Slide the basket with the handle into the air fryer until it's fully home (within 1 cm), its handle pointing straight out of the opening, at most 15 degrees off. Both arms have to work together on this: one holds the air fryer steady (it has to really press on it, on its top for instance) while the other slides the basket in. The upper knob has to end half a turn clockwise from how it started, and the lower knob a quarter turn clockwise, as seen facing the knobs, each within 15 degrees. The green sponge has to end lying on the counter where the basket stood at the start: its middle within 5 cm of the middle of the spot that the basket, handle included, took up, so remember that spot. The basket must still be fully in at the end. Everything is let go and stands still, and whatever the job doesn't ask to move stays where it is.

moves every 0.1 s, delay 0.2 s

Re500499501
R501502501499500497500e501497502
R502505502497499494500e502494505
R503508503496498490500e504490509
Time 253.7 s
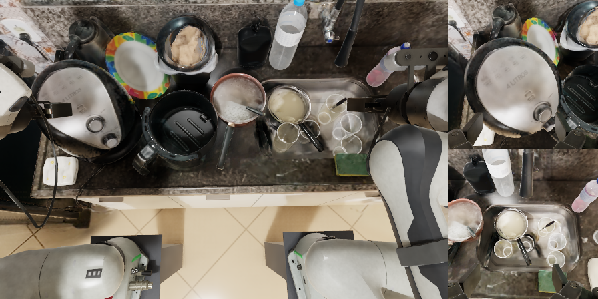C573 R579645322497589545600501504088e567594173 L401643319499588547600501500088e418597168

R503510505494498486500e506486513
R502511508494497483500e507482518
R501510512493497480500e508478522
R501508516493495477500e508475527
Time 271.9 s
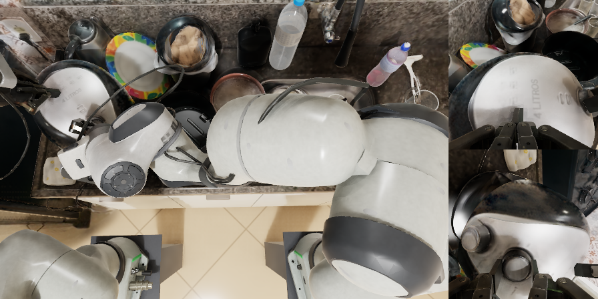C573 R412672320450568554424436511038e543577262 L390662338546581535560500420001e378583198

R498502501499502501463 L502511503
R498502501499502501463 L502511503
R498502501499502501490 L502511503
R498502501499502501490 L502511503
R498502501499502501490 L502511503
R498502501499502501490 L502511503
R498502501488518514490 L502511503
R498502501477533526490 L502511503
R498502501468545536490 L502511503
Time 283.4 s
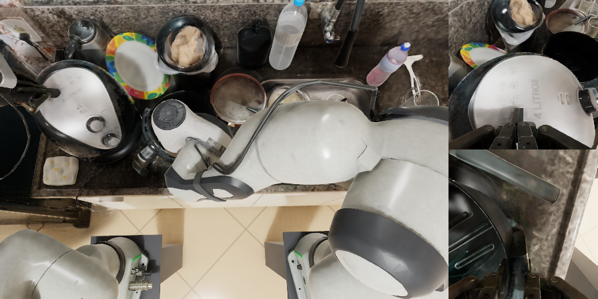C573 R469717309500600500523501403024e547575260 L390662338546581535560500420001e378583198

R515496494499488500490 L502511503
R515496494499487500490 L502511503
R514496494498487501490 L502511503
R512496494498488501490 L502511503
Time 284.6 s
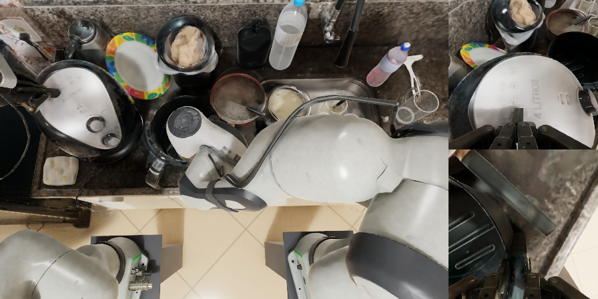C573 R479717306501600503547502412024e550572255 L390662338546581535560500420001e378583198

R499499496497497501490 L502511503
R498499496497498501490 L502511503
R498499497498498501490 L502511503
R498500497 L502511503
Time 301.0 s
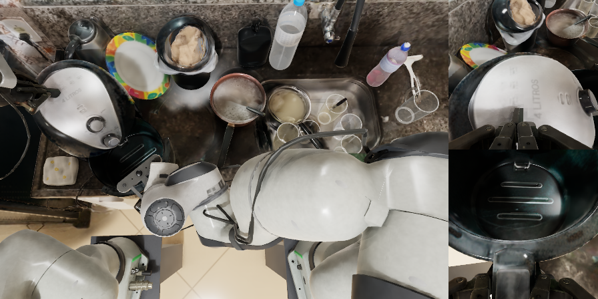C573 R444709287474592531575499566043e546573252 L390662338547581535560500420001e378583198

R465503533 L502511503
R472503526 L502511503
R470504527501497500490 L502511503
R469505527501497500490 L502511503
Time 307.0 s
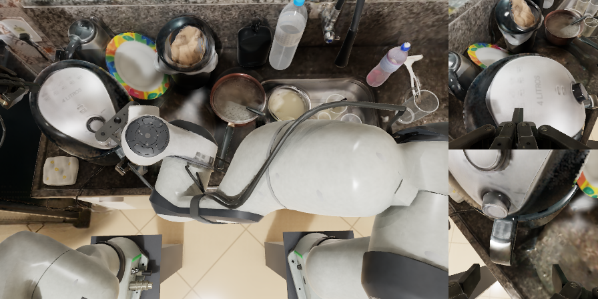C573 R441690307469593519563505577088e551571250 L383650336546583533558500419001e380583196

R576516503499498494500 L503485491
R566514504500500494500 L504486491
R567513503500500493500 L504486491
R569514500498499493500 L503486492
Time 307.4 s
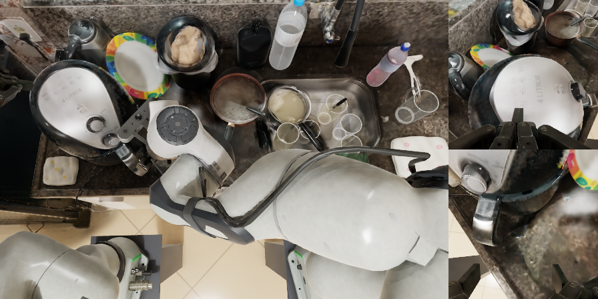C573 R453691310470594517559504581088e552569240 L382649336546583533558500419001e380583195

R575514499496498494500 L501490494
R566514498496500495500 L500495496
R566513497496500495500
R567513494496499495500 L500503501
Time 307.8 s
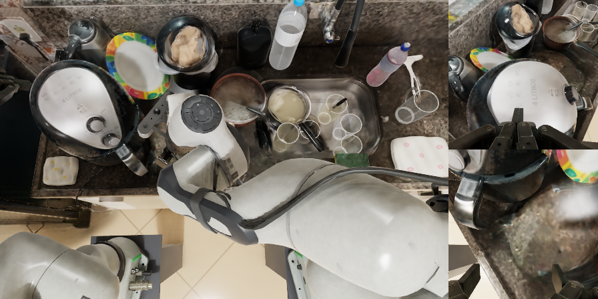C573 R465692313472595515554503584088e555568234 L383644334547581534559500419001e380585193

R572513494495497495500 L500505502
R563512492496499496500 L501505502
R563512491495499496500 L501505502
R564512489495499496500 L501504502
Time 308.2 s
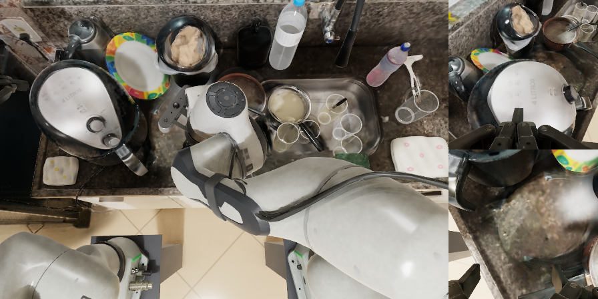C573 R477692316474596512549502587088e557568231 L383644333547581534559500419001e380586192

R569513488494498496500 L500503503
R559512487494499497500 L499501503
R559512486494499497500 L499501503
R560513484494499498500 L499501503
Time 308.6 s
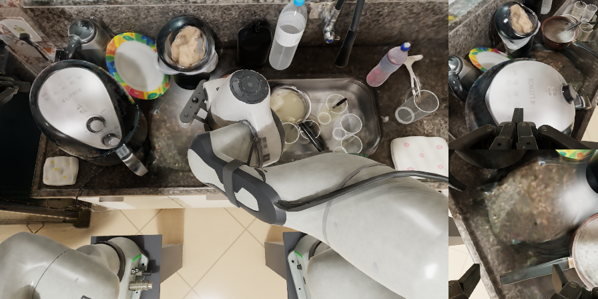C573 R489692319477597508544503590088e560568229 L383645333547581534558500419001e380586192

R566514484494498497500 L499501503
R557514484495499498500 L499501503
R559514483495499497500 L499501503
R561515482494498496500 L499501503
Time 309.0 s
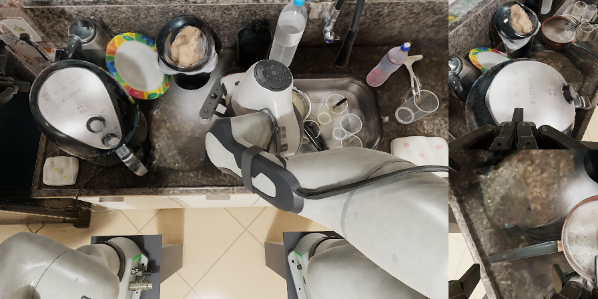C573 R499693320478597505540505592088e562567228 L383645333547581534559500419001e380586192

R567515482494497496500 L499501502
R558514482494498497500
R558515480494498497500
R559516478494497497500
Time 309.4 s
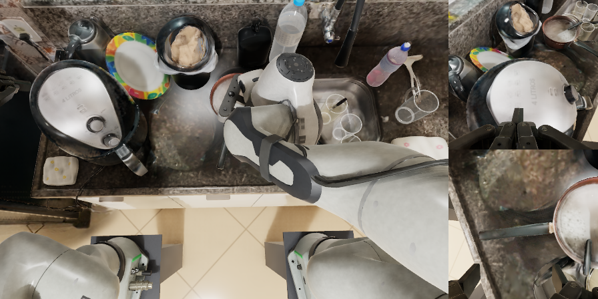C573 R513694322480598501535506594088e564567227 L383645334546582534559500419001e380585192

R563517477494497497500 L499498500
R553515476494499498500 L499498500
R553515475494498498500 L499498500
R554515474494497498500
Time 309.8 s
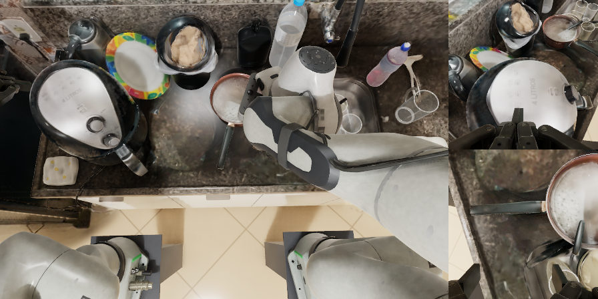C573 R526696323483598498530508595088e565567228 L383646334546582534559500419001e380585193

R558517473494497497500
R548516473494499498500
R548517471494498499500
R548518470494497499500
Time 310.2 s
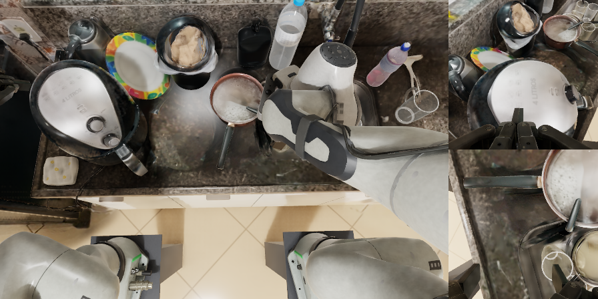C573 R537697323486599495525509596088e566567228 L383645334546582534559500419001e380585193

R553519469493497499500
R543518470493498499500
R543519470493498500500
R543521470493497499500
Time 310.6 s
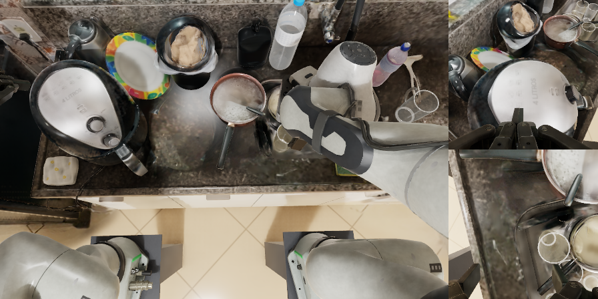C573 R551699322489599492520510597088e568567229 L383645334546582534559500419001e380585193

R548523469492497499500
R538522469493498500500
R538523469492498501500
R540523469492497501500
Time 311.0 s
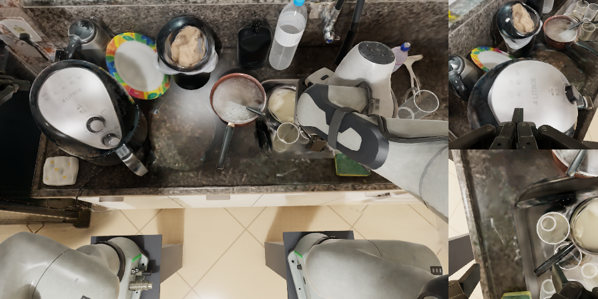C573 R564701321492599490516511598088e569567230 L383645334546582534559500419001e380585193

R545523470492497500500
R535520472493498501500
R535520473493498501500
R536520475493497501500
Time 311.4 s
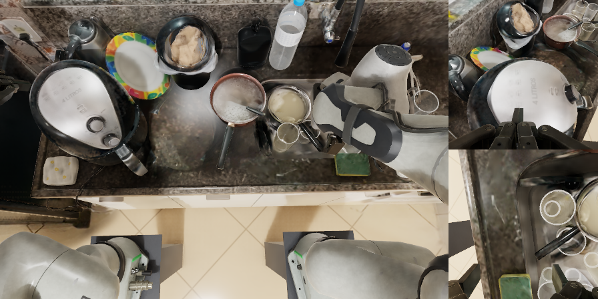C573 R576704319495599486511514598088e570567233 L383645334546582534559500419001e380585193

R542521475493497500500
R533519477493498501500
R534520477493498501500
R535521478493497501500
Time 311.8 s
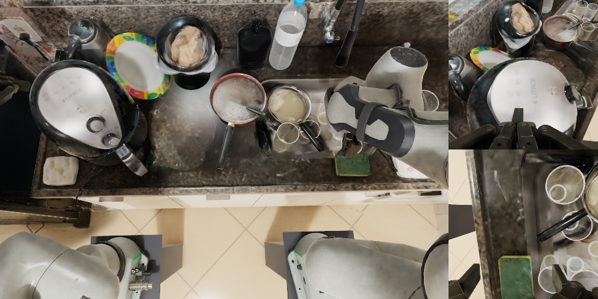C573 R588706317498599483506517598088e572567237 L383645334546582534559500419001e380585193

R540522477493497501500
R530520477494498502500
R528528477495499502500
R524534478496499502500
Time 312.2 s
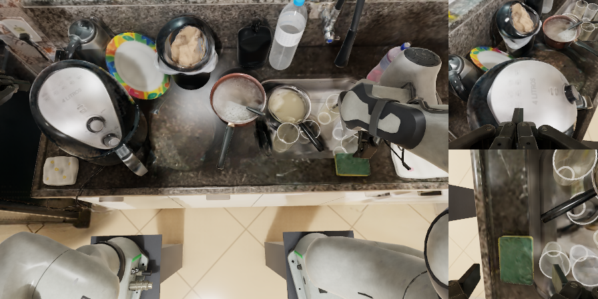C573 R600709316501598480502520598088e574568242 L383645334546582534559500419001e380585193

R523537478496499502500
R517533478496500502500
R511533479496501502500
R505531480497501502500
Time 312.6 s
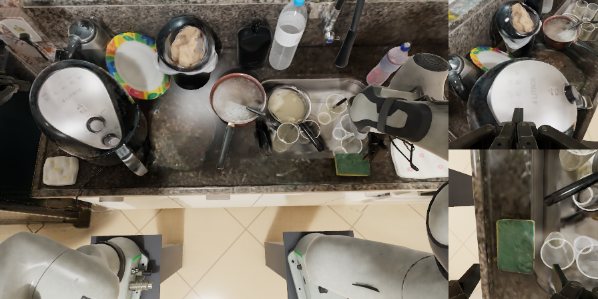C573 R608715315502598479499521598088e576569248 L383645334546582534559500419001e380585193

R502530480497502503500
R500527479497502503500
R500524479497502503500
R500522479498502503500
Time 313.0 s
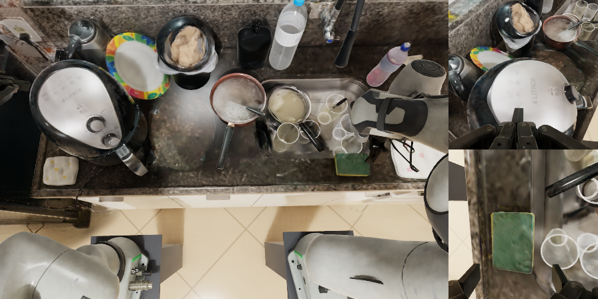C573 R611721315503597478498522597088e578570254 L383645334546582534559500419001e380585193

R499520479498503503500
R499520478498503503500
R498519478498503503500
R497517478498503503500
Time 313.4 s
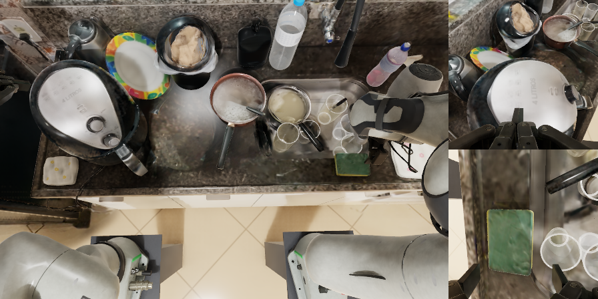C573 R612724315503597478498522597088e579571258 L383645334546582534559500419001e380585193

R496515479498503503500
R495512479498502503500
R495511479498502503500
R494510479498503503500
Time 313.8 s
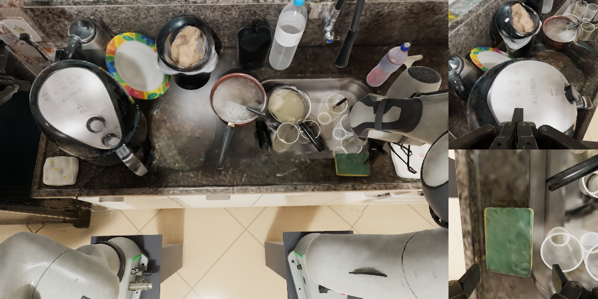C573 R613726315503597478498523597088e580572260 L383645334547582534559500419001e380585193

R494510479498503503500
R494509480498503503500
R493506484499502503500
R493503491
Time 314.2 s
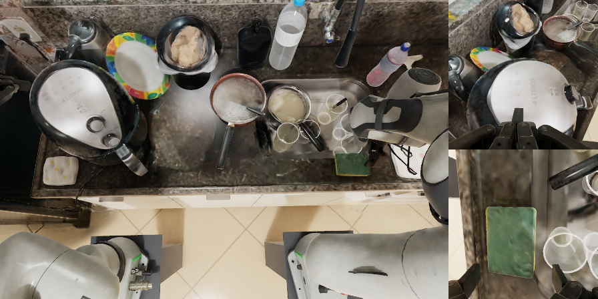C573 R613728312502597476499524597088e580572260 L383645334547582534559500419001e380585193

R494500497
R496498500
R498497501
R498497501
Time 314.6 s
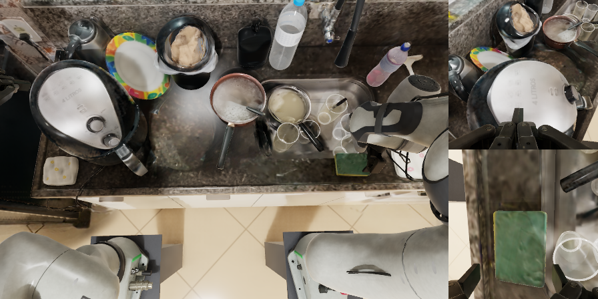C573 R612729309500597475500525597088e580572261 L383645334547582534559500419001e380585193

R498497501
R499497501
R498497501
R498497500
R498498499
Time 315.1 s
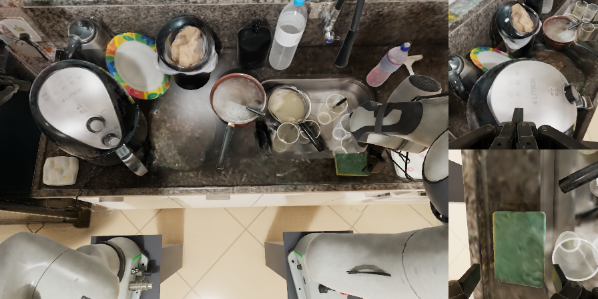C573 R612729310500597476500524597088e580572260 L383645334547582534559500419001e380585193

R498499499
hold
hold
hold
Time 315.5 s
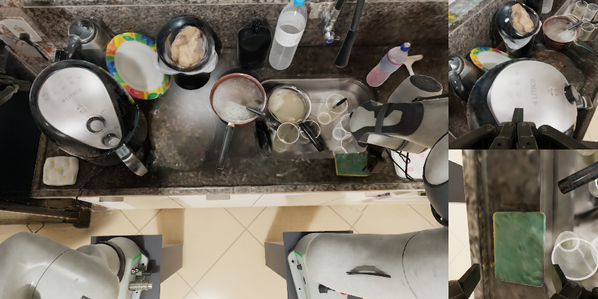C573 R611728310500597476500524597088e580572260 L383645334547582534559500419001e380585193

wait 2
R501507500
R501514500
R501522499
R502529499
R503530497
R503529494
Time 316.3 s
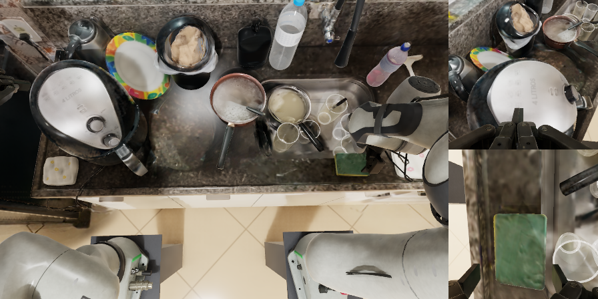C573 R611730309499597476500524597088e580573261 L383645334547582534559500419001e380585193

R504523491500500499500
R504518490502501499500
R505512492
R506510493505501499500
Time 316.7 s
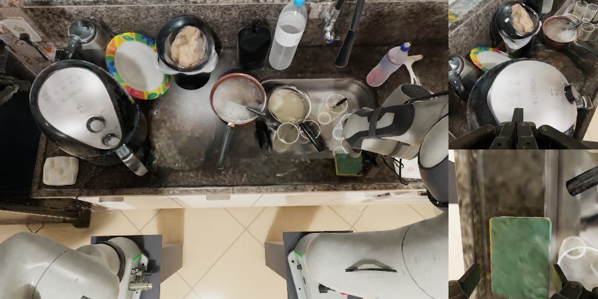C573 R610736307499597476500524597088e582574265 L383645334547582534559500419001e380585193

R506510495507500499500
R506510496509500499500
R505510496511500500500
R504509497512500500500
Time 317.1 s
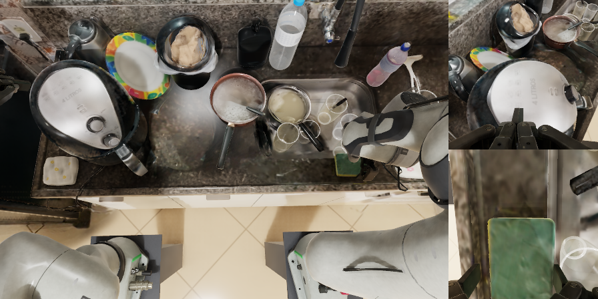C573 R610738306500598482500518598088e582574265 L383645334547582534559500419001e380585193

R504509498512500500500
R503508501511500500500
R502507503510500499500
R502506503507500499500
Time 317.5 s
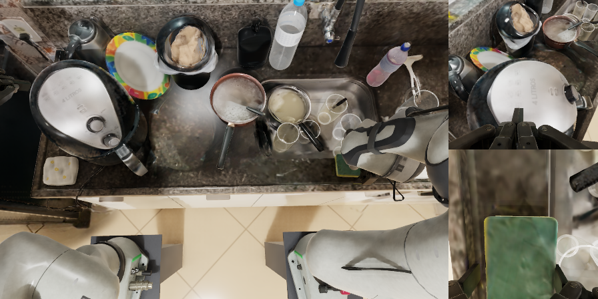C573 R611740306499600494500506600088e584574265 L383645334547582534559500419001e380585193

R502505502504500499500
R502505501
R502505501
R502505501
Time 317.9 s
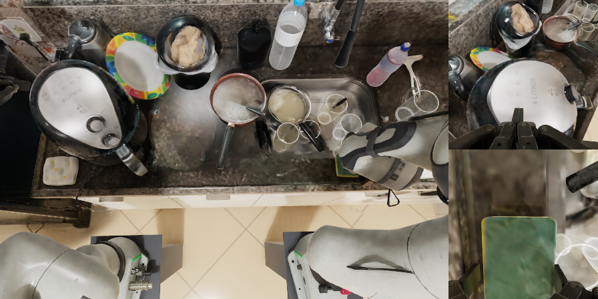C573 R611741306500600499500501600088e585575264 L383645334547582534559500419001e380585193

R502505501
R502505500
R502505499
R501504499
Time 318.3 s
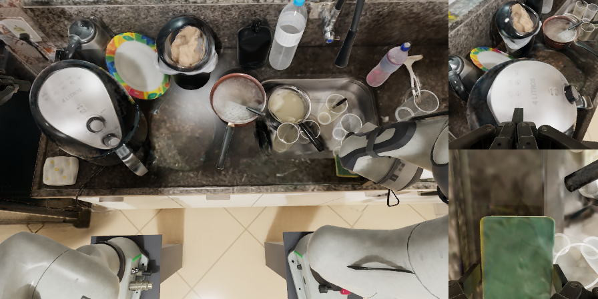C573 R611741307500600500500500600088e585575265 L383645334547582534559500419001e380585193

R501502500
hold
R500499502
R501499502
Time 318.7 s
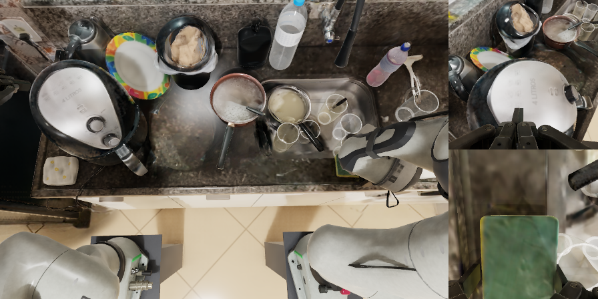C573 R611742306500600500500500600088e586575266 L383645334547582534559500419001e380585193

R501499502
R501499502
R501499502
R501499502
R501499502
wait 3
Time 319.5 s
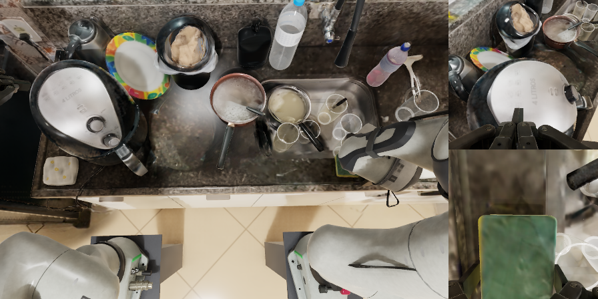C573 R612742307501600500500500600088e586575266 L383645334547582534559500419001e380585193

hold
hold
R499500499500500501460
R499500499500500501460
R499500499500500501460
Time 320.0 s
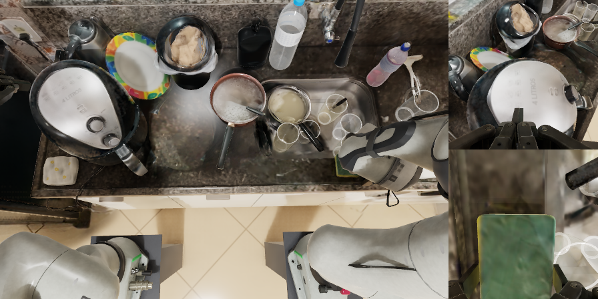C573 R612742307500600500500500600088e586575266 L383645334547582534559500419001e380585193

R500500498499500500460
R500500498499500500460
R500500499499500500460
R500500499500500500460
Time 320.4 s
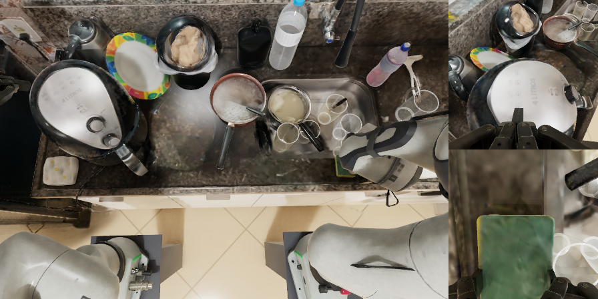C573 R612742307500600500500500600070e587575265 L383645334547582534559500419001e380585193

hold
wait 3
R498477499
R497454499
R495432500
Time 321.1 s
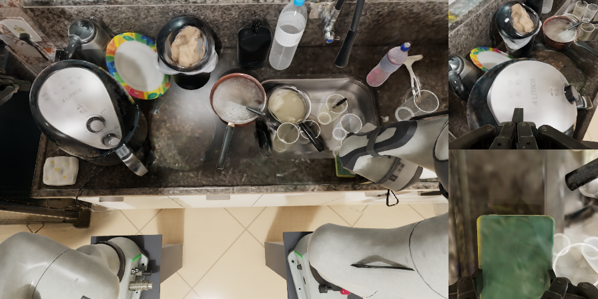C573 R612742307500600500500500600070e585574262 L383645334547582534559500419001e380585193

R493415502
R493430501502500498490
R483433499503501497490
R473439497502501497490
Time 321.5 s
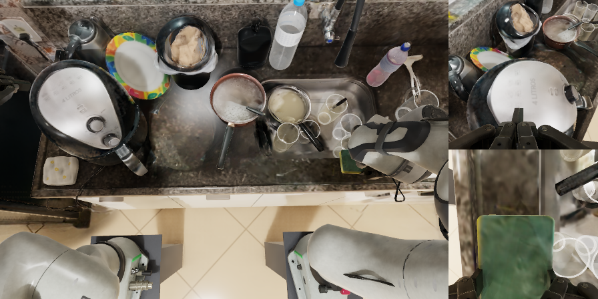C573 R611724309498600498499502600070e578569248 L383645334547582534559500419001e380585193

R462453498501501497490
R456463501501501497490
R454473503501502497490
R467484501501502497490
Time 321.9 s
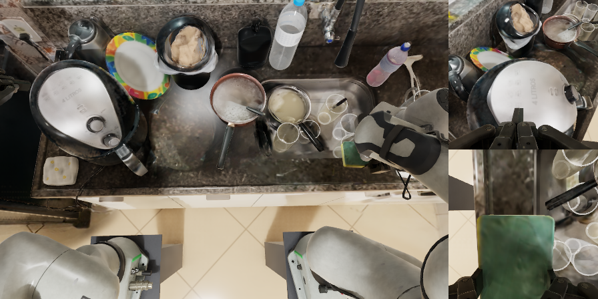C573 R602709309497600499498501600070e569567229 L383645334547582534559500419001e380585193

R467491502501503498490
R464495503502503498490
R456497505501503498490
R465497504501503498490
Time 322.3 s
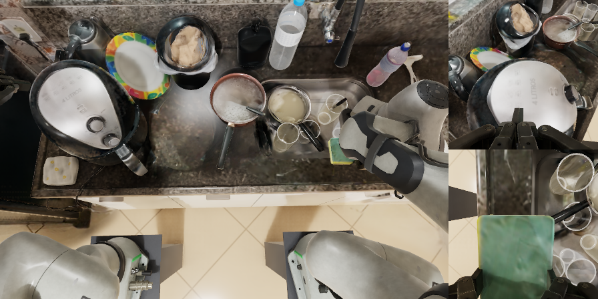C573 R591706310498600499497501600070e566568221 L383645334547582534559500419001e380585193

R463497505502503498490
R462496505502503498490
R457496506502503498490
R466496504502503498490
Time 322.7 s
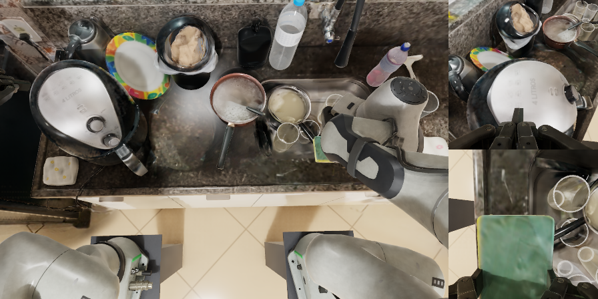C573 R580706312499600498497502600070e566568221 L383645334547582534559500419001e380585193

R465496505502503499490
R463495506502504499490
R457495508502504499490
R466495508502503498490
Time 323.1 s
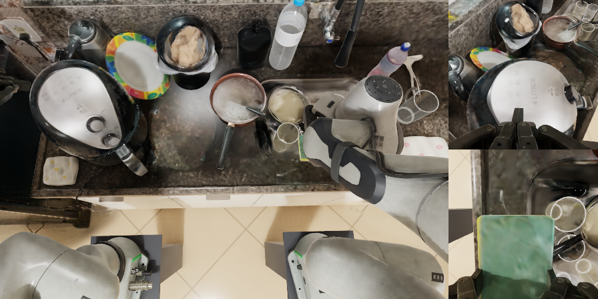C573 R568706313499600498497502600070e566568220 L383645334547582534559500419001e380585193

R464495511502503498490
R462496513502503499490
R455497514502503499490
R464498513501503500490
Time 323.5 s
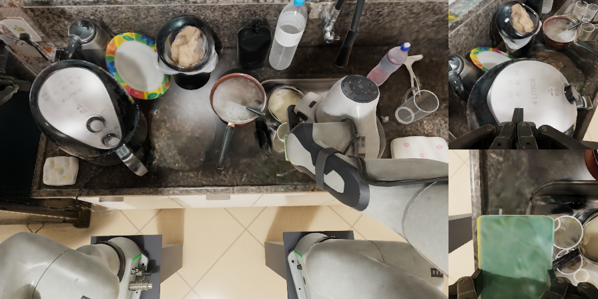C573 R558706313500600499497501600070e566568220 L383645334547582534559500419001e380585193

R461500514500503500490
R459501515500503500490
R452502516500503500490
R460502514500503500490
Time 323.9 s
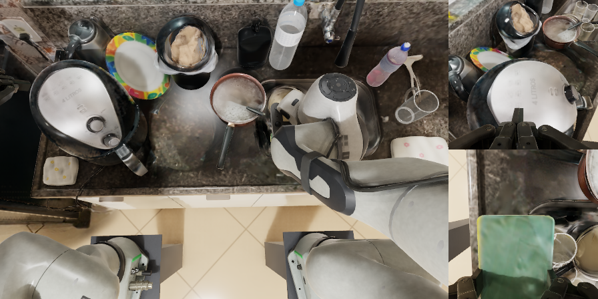C573 R547705315500600500496500600070e565568222 L383645334547582534559500419001e380585193

R458502514500503500490
R456502515500504500490
R451502516500504500490
R459502514500503500490
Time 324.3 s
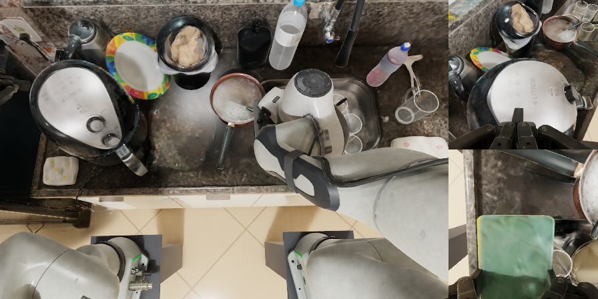C573 R536705317500600500496500600070e564567227 L383645334547582534559500419001e380585193

R458503514
R456503514
R451502515
R460502513
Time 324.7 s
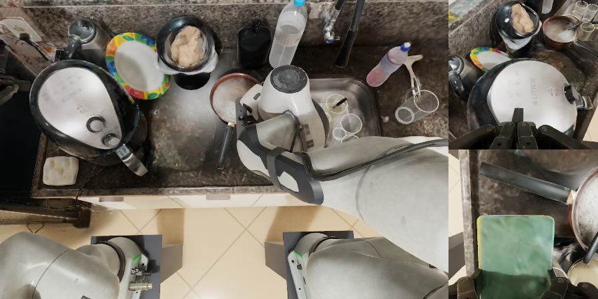C573 R524705318500600499497501600070e562567232 L383645334547582534559500419001e380585193

R459502514
R459503515
R453502516
R462503513
